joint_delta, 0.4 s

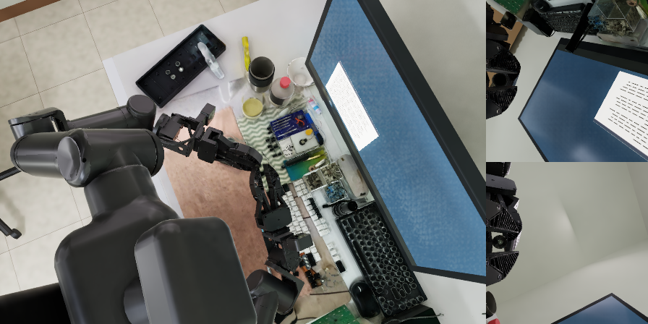R joints 0 -15 48 -83 -36 -20 48, 259 168 293, 15 94 30, 93 -3 -35, 23. L joints 46 27 17 -106 133 56 -8, 256 193 280, 72 -69 -4, 35 31 88, 16. Camera 144 23 1199, 8 20 -98, 92 -40 0

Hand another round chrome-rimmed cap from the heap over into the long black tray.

R492459516477469493489503 L497519513537499525477484
